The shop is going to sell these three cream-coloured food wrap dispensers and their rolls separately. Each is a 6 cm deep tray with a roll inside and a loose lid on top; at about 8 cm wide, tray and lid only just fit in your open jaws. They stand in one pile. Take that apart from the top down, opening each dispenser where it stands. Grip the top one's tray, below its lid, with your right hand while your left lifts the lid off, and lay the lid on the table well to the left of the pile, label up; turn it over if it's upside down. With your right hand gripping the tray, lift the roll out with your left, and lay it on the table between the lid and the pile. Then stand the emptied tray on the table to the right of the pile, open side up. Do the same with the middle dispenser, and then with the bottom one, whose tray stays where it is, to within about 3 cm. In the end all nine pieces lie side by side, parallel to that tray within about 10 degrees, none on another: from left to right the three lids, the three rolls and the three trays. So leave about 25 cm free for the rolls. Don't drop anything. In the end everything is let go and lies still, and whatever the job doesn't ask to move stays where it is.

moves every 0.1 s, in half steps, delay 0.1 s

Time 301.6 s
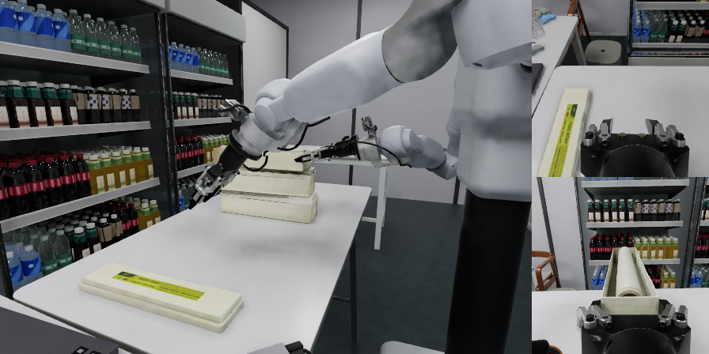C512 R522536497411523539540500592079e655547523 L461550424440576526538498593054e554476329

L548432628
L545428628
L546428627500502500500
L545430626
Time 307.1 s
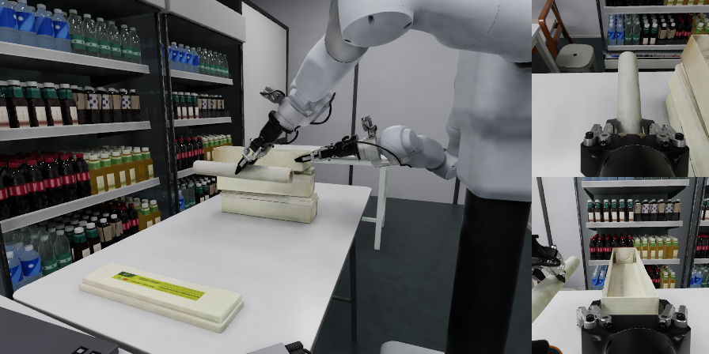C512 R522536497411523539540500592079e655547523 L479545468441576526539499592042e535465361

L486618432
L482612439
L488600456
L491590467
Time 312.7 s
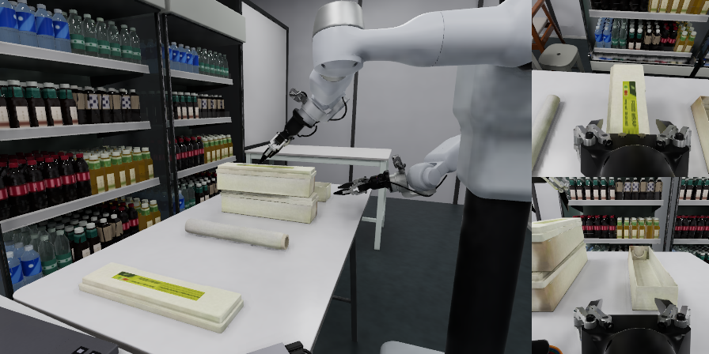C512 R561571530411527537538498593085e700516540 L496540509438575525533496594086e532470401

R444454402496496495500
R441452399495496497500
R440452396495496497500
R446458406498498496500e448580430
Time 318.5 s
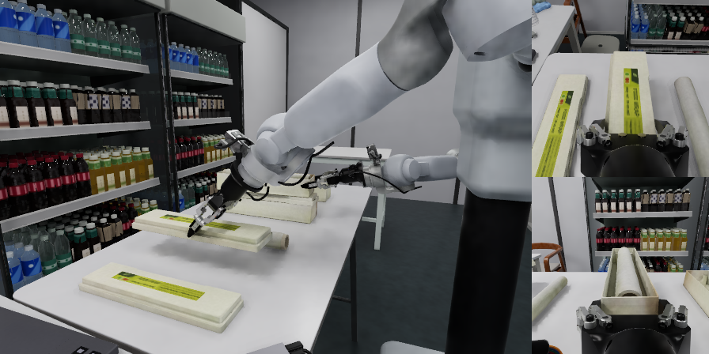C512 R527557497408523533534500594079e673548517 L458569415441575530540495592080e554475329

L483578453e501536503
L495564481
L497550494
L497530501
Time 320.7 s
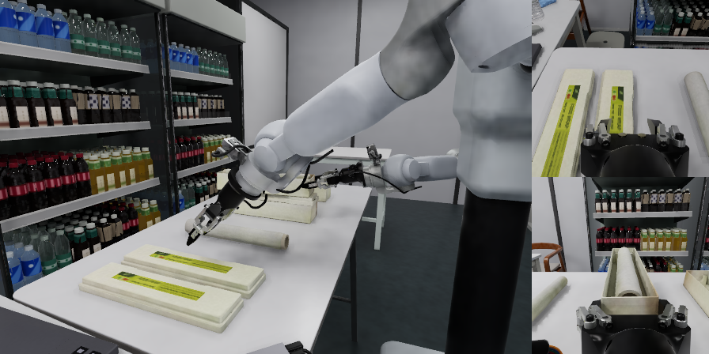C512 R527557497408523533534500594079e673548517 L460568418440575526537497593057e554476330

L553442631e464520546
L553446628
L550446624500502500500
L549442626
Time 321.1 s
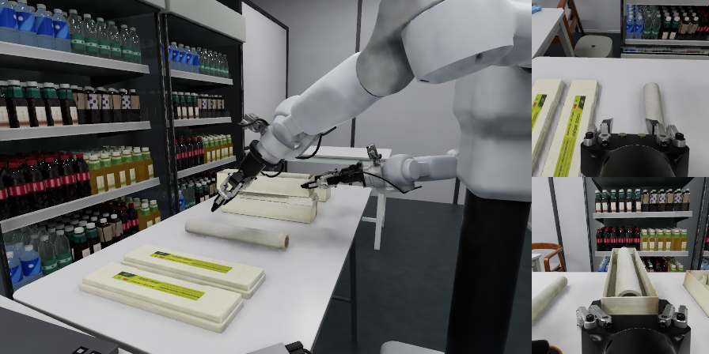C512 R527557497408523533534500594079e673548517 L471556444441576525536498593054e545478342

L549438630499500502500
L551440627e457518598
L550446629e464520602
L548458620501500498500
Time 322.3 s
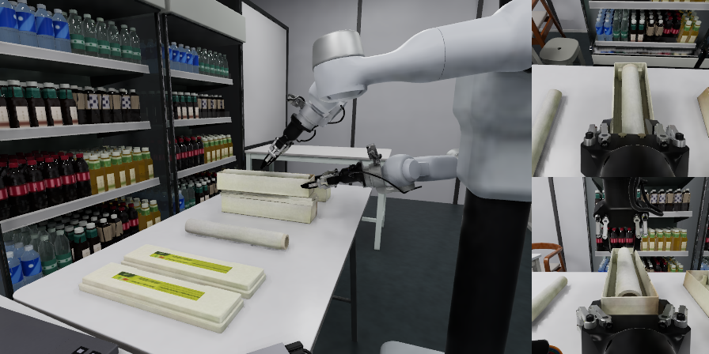C512 R527557496408523533534500594079e673548517 L497545508441577522534499594054e533482399

L496504502
hold
hold
hold
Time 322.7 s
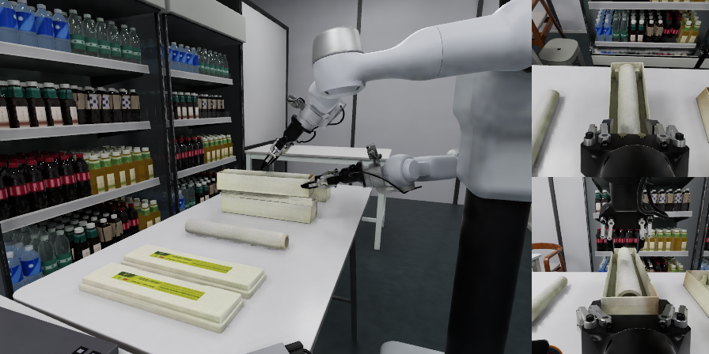C512 R527557496408523533534500594079e673548517 L496546509440577522534499594054e533480402

L500502500
L499506502
L499514502
L499522502e499484509
L500530500e498484511
L496528500
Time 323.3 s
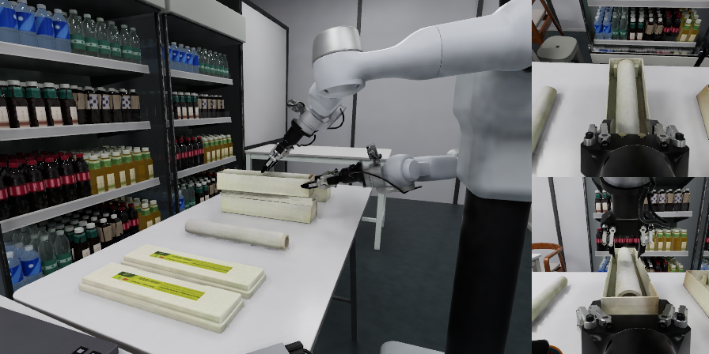C512 R527557496408523533534500594079e673548517 L496550509440577522534499594054e533480403

L497530498
L500528500
L501520498
L501512498
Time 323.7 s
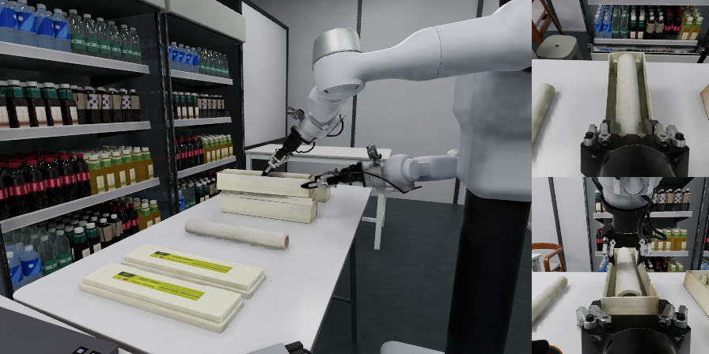C512 R527557496408523533534500594079e673548517 L496555509440577522534499594054e533480404

L500508500500500500460e499486506
L501508498498500499460e499484506
L500500500499500502460
L500500500500500500460
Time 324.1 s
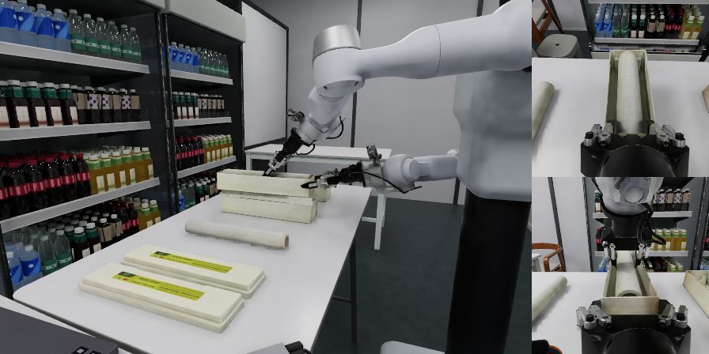C512 R527557497408523533534500594079e673548517 L496556509440577522533500594042e533479404

L500500500500500500460
hold
L502490501
L500480500
L498456499
L497436498
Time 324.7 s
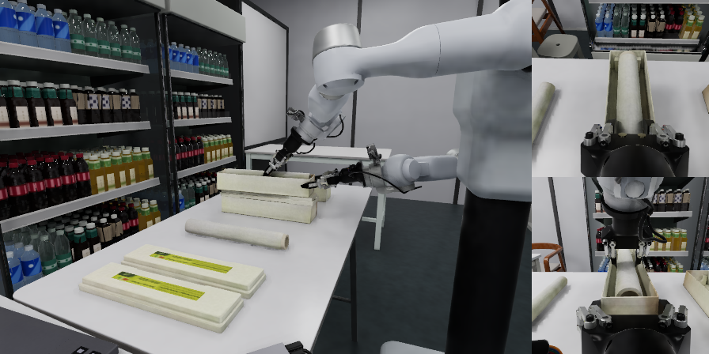C512 R527557496408523533534500594079e673548517 L496553509441578521533500594042e533477403

L488432477
L481438457502502501490
L471460423500504500490e490458413
L464474403e494464395
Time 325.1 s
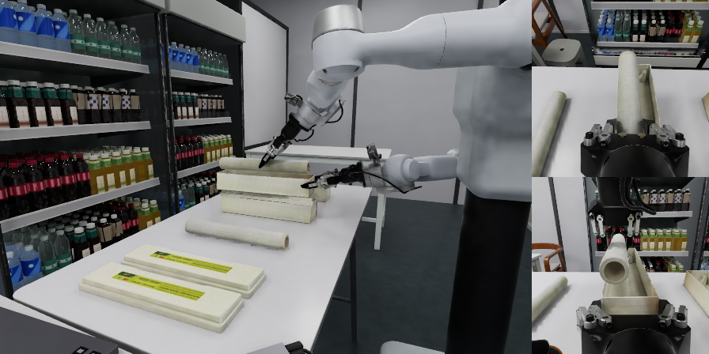C512 R527557496408523533534500594079e673548517 L494543503441578522535499594042e532472396

L461508389499504502490
L465532394
L474570406500504500490
L477594420
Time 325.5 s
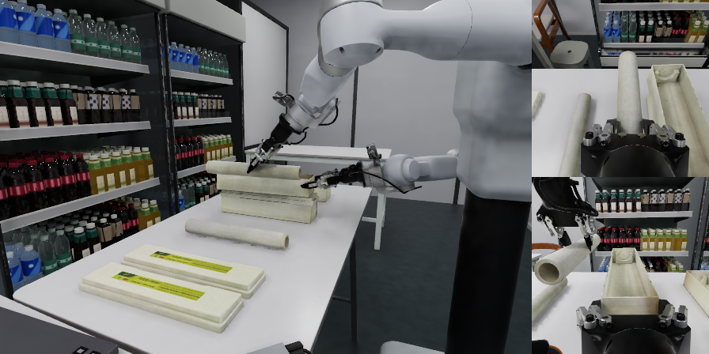C512 R527557496408523533534500594079e673548517 L485548480441576525538499593042e532471374

L486614432
L487616444e515566462
L488606461498500499490e513566478
L492598470
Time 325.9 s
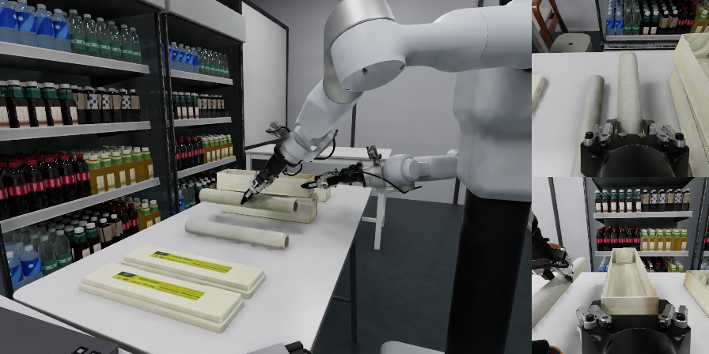C512 R527557496408523533534500594079e673548517 L482568471441577525539500592042e534479366

L494568487
L499552495
L499526502
L498512499
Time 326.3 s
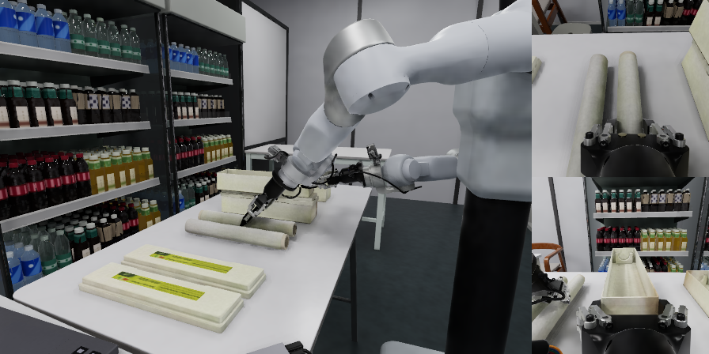C512 R527557496408523533534500594079e673548517 L482582468442578525539500592042e536487366

L496502500502500501516
L497500501502500501516
L497498498500500500514
hold
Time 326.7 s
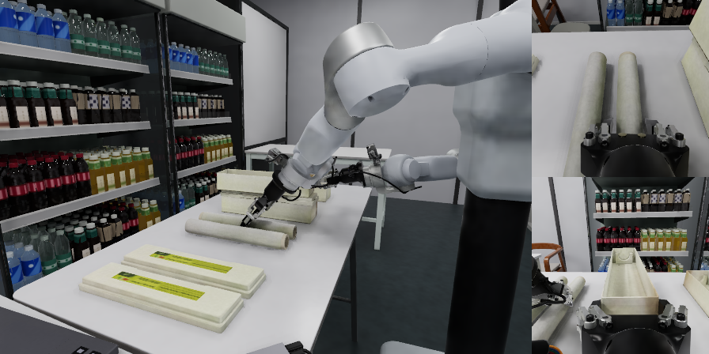C512 R527557496408523533534500594079e673548517 L482582468442577525539499592056e536487367

L497500498
L497498498
hold
hold
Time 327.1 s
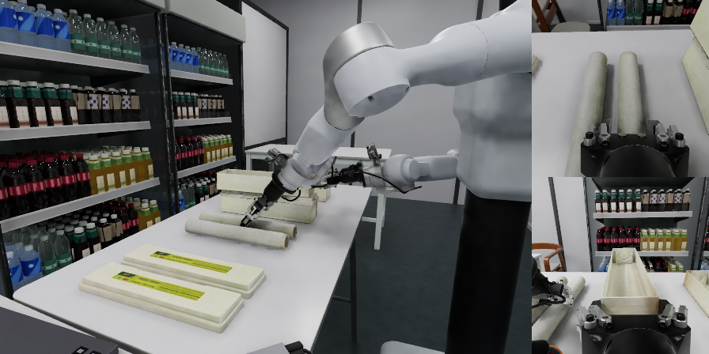C512 R527557496408523533534500594079e673547517 L482582468442577525539499592056e536487366

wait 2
R500494500 L500488500
R500486500 L500476500
R505476512 L501448503
R508468521 L501428505
R521468547501502503490 L502418513501500503531
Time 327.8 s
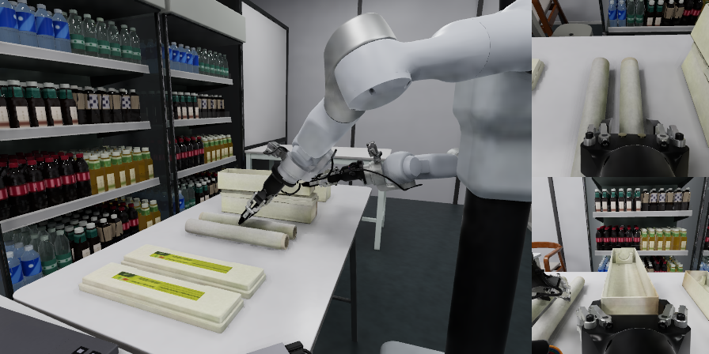C512 R527555498409524533534500594079e674546518 L482576467442578525539500592056e536484365

R532474565499504502490 L506424517501500503531
R542484587501506503490 L513446526499502502521e497496505
R546488592501506503490 L512460530499502502506e496506514
R540512579 L518474536
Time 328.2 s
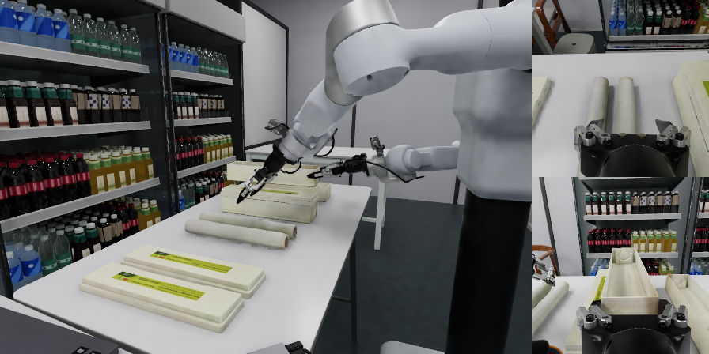C512 R536552514410524536537500593079e683539526 L482561471440577524538501592086e535480366

R529524561502504501490 L518478536501500503500
R519556539e528490496 L517478535
R511580525e517504482 L518478536
R506590513 L518480541499502502500
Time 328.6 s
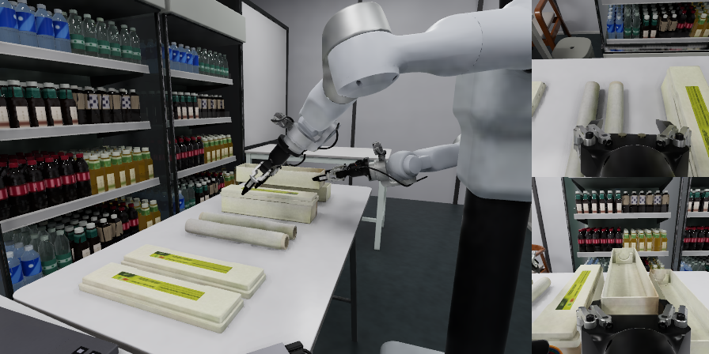C512 R540562523410523538539500592079e689535529 L486557478440576524538501593086e533481372

R503588506 L520484549
R500568500 L524494558
R498550499 L524500562499500502500
R496522500 L527506569
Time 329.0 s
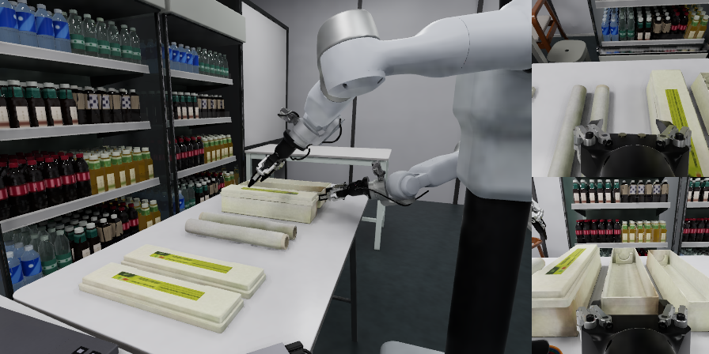C512 R541575523411524538539499592079e689537526 L489555487439576524539502592086e532481380

R497510501 L532512572
R497502501499500502514 L530514571499500502500
R498502499499500502508 L529516566
R498500499500500500506 L523520553
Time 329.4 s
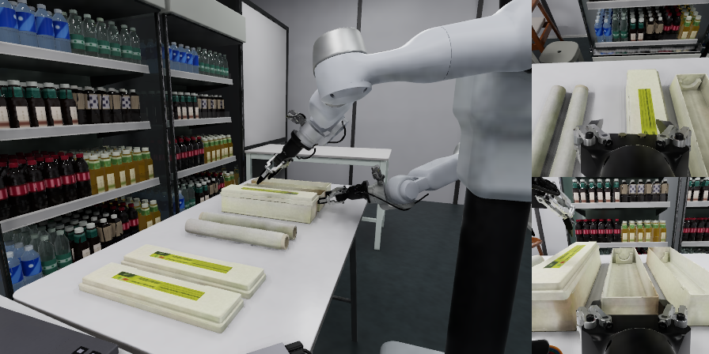C512 R540577524411523538539500592084e688538525 L496557503438575524539503592086e533484395

L517522542
L509520524
L506514513
L501508503
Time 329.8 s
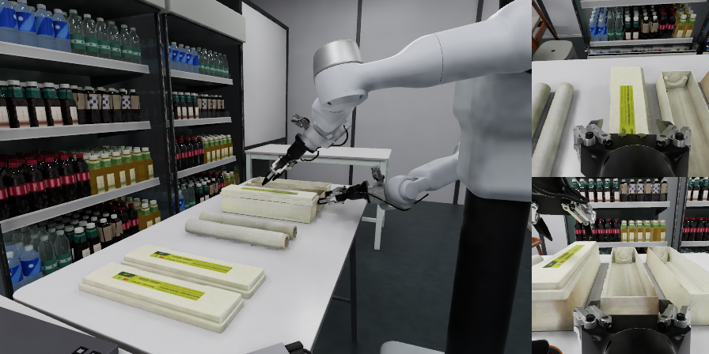C512 R540578524411523538539500592085e688538525 L498560509438575523539503592086e534486402

L502506501
L502504501
L502504501
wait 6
R509500496
R518500492
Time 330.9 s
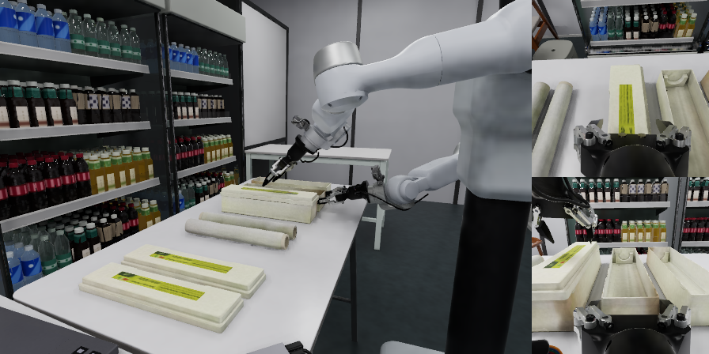C512 R540577523410523538539500592085e689537525 L499561509438575523539503592086e534486403

R545500482
R566498474
R563502456
R548502445498498496500
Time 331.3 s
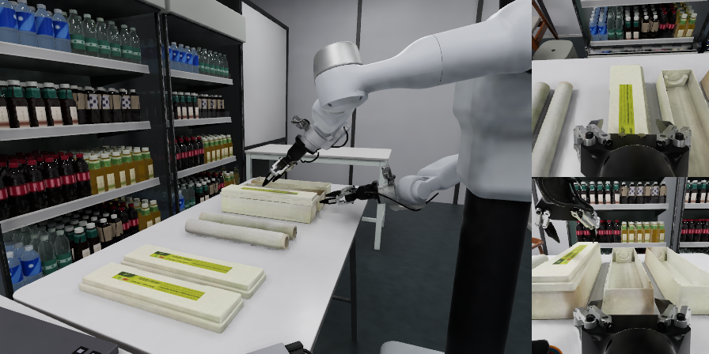C512 R549576519411522539539499592085e694535524 L499561509438575523539503592086e534486403

R508504426494500494500
R474504413495500493500
R449500408495500493500
R441502415495500493500e450558427
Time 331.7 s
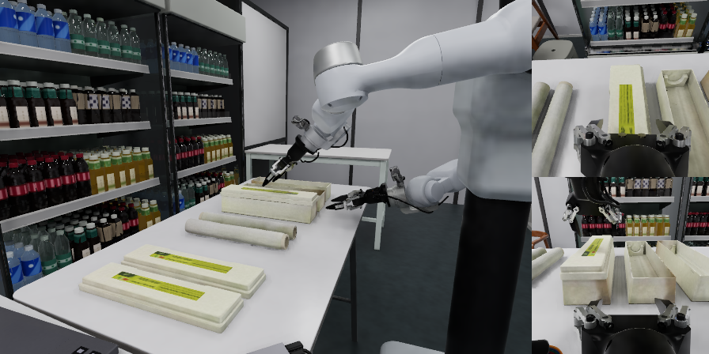C512 R549577504412528538539499592085e693539517 L499561509438575523539503592086e534486403

R451502430e457546435
R464506447
R480508470
R491506483
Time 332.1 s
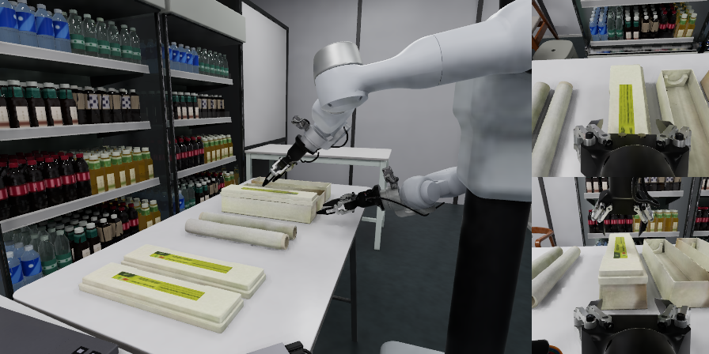C512 R539577490412530537539501592085e685548505 L499561509438575523539503592086e534486403

R498506496
R501506498
R502504501
R502504501
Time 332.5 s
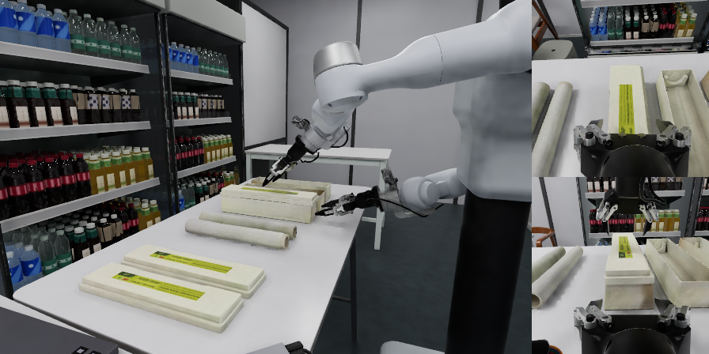C512 R539577490412530537539500592085e684549504 L499561509438575523539503592086e534486403

R502504501
R502504501
R502504501
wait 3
R497502501 L500502500
R494502503 L501504498
R482500508 L501510498
R472498512502500504500 L504516498
R466496515503500506500 L504520498
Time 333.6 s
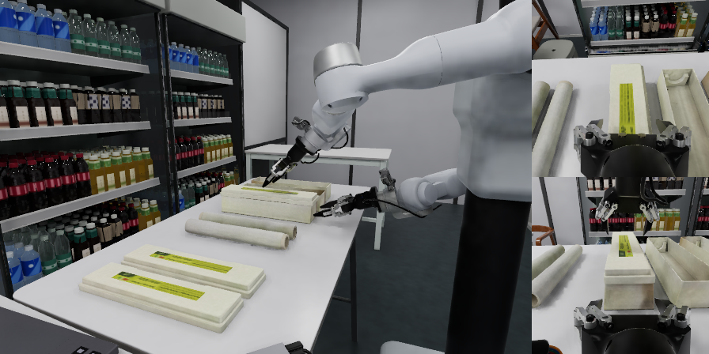C512 R537578491412530537539500592085e682549504 L499562509438575523538503592086e534487403

R465498517502500508500 L503522499
R465496517502500508500 L500524500
R468498516503500506500 L502526501
R477498512503500506500 L502522501e501502505
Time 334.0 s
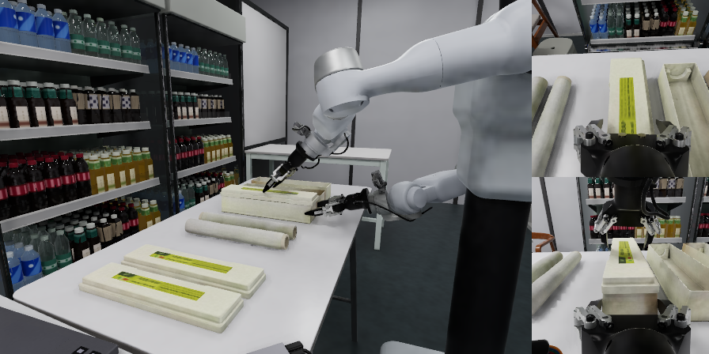C512 R530578494411525537538500592085e678550505 L499567508438575523538503592086e535489403

R484498507 L502520501e500500504
R494500503 L498512499
R495498501 L498506499
R497498501500500500460 L499504502502500501460
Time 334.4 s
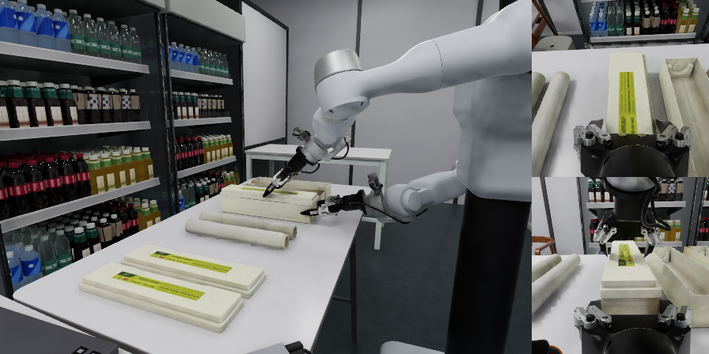C512 R528578494410523538538499592085e676551505 L499570508438575523538503592086e535489404

R497498501500500500460e493498512 L499502502502500501460
R497498501499500502460e494498510 L502502501500500500460
R499496502499500502460 L502502501500500500460
R500498500500500500460 L502502501500500500460
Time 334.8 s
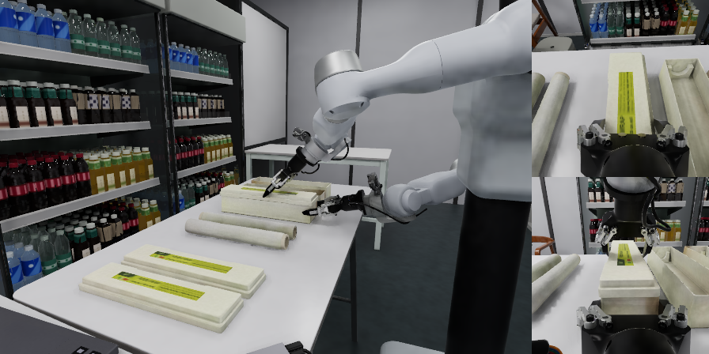C512 R528578495410523538539500592079e675551506 L499570508437574523538503592079e535490404

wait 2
L503492499
L503484499
L495468485
L483452474
L466452439
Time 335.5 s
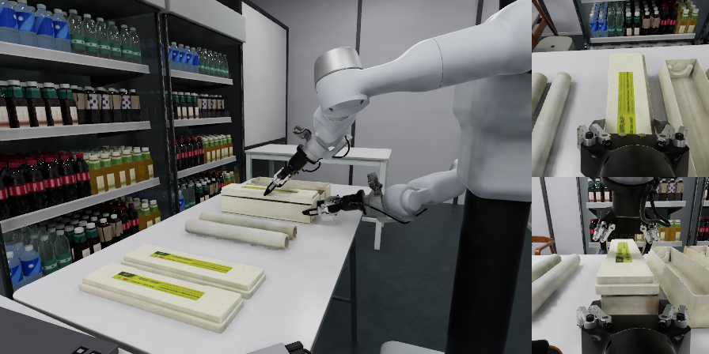C512 R528578495410523538539500592079e675551506 L499567506438575523538503592079e534488401

L460458414
L447476388
L448488382
L446500374
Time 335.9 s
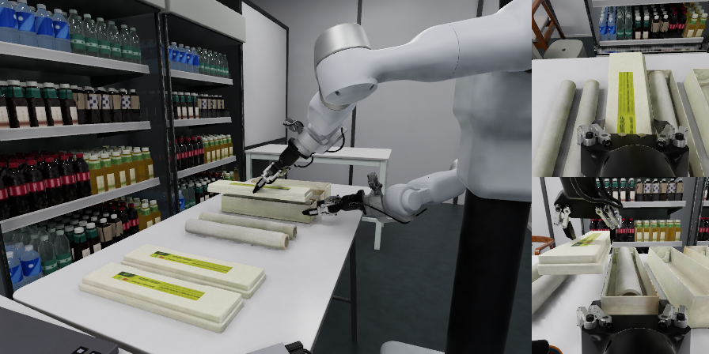C512 R528578495410523538539500592079e675551506 L489562485438575523538503592079e533483380

L445504375e525502373
L444510374e534508378
L446520374
L446518374
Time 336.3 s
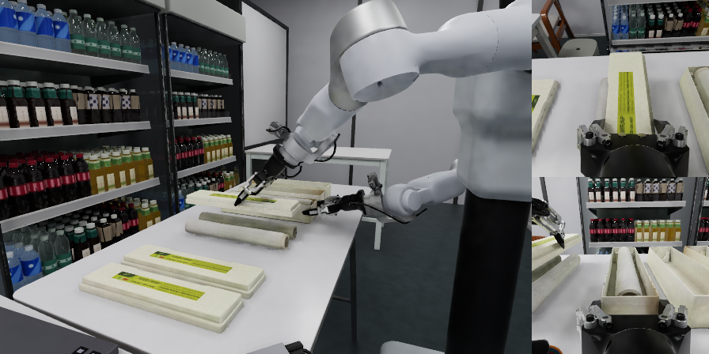C512 R528578495410523538539500592079e675551506 L479564463438575524539503592079e537482359

L447520372
L453530387498500499490e545506422
L456538400e539516442
L469554431
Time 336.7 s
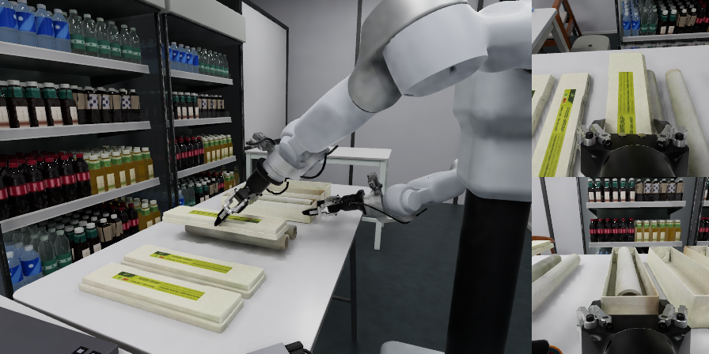C512 R528578495410523538539500592079e675551506 L469572438439575524540503592079e545482342

L476562454
L490558481
L495546493
L497524501
